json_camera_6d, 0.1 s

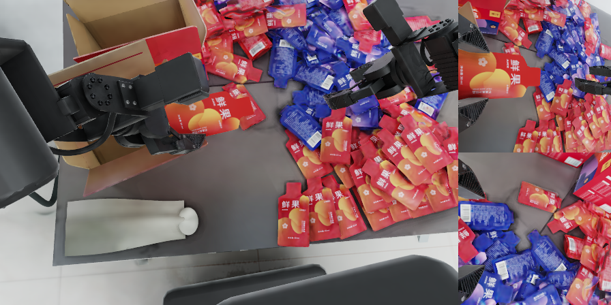R 228 -133 764, -41 5 91, 71 -61 36, 85. L -59 -55 598, 44 -4 90, 27 96 -9, 62. Camera 833, 0 -30 -95
{"right": {"position": [0.228, -0.133, 0.764], "rotation": [-0.574, -0.790, -0.214, 0.708, -0.610, 0.356], "gripper": 0.085}, "left": {"position": [-0.059, -0.055, 0.598], "rotation": [0.854, -0.287, -0.435, 0.274, 0.957, -0.094], "gripper": 0.062}}

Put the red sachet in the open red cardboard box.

{"right": {"position": [0.196, -0.128, 0.775], "rotation": [-0.655, -0.754, -0.036, 0.713, -0.634, 0.298], "gripper": 0.085}, "left": {"position": [-0.121, -0.063, 0.612], "rotation": [0.853, -0.328, -0.406, 0.320, 0.943, -0.089], "gripper": 0.051}}
